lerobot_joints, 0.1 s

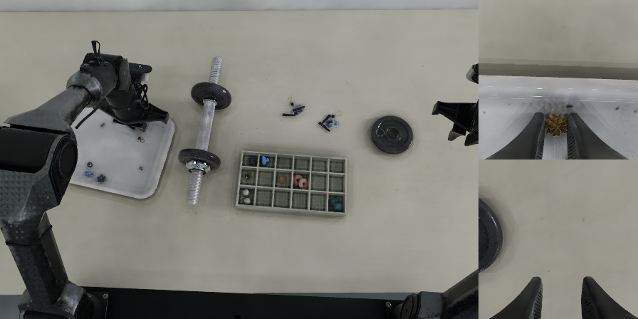R joints -20 108 -78 2 62 -2, 347 -423 106, 3 -1 -100, -33 -94 0, 26. L joints -8 123 -82 0 52 5, 403 250 19, 2 -1 -100, -20 -98 1, 15. Camera 0 2 855, 36 2 -93, 3 -100 -1
{"right_j1.pos": -20.0, "right_j2.pos": 107.7, "right_j3.pos": -77.5, "right_j4.pos": 2.2, "right_j5.pos": 62.1, "right_j6.pos": -1.6, "right_grip.pos": 26, "left_j1.pos": -7.9, "left_j2.pos": 122.7, "left_j3.pos": -81.5, "left_j4.pos": -0.3, "left_j5.pos": 51.9, "left_j6.pos": 5.2, "left_grip.pos": 15}

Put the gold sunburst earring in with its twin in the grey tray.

{"right_j1.pos": -20.0, "right_j2.pos": 107.7, "right_j3.pos": -77.5, "right_j4.pos": 2.2, "right_j5.pos": 62.1, "right_j6.pos": -1.6, "right_grip.pos": 25, "left_j1.pos": -7.7, "left_j2.pos": 120.2, "left_j3.pos": -83.3, "left_j4.pos": 0.2, "left_j5.pos": 56.8, "left_j6.pos": 4.7, "left_grip.pos": 10}
